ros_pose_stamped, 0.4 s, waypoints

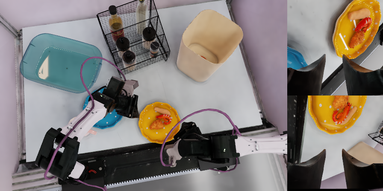R 101 -168 118, 42 34 -84, 78 33 53, 35. L 211 33 60, -4 -59 -81, -47 -70 53, 36. Camera 25 17 1046, 26 -4 -97, -17 -99 -1
right_pose: {position: {x: 0.1005, y: -0.1682, z: 0.1175}, orientation: {x: 0.514, y: 0.810, z: 0.267, w: 0.090}}
right_gripper: {position: 0.0353}
left_pose: {position: {x: 0.2106, y: 0.0330, z: 0.0597}, orientation: {x: 0.920, y: -0.238, z: 0.056, w: 0.305}}
left_gripper: {position: 0.0363}

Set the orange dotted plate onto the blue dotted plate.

right_pose: {position: {x: 0.0643, y: -0.1508, z: 0.0620}, orientation: {x: 0.408, y: 0.868, z: 0.257, w: 0.114}}
right_gripper: {position: 0.0360}
left_gripper: {position: 0.0360}
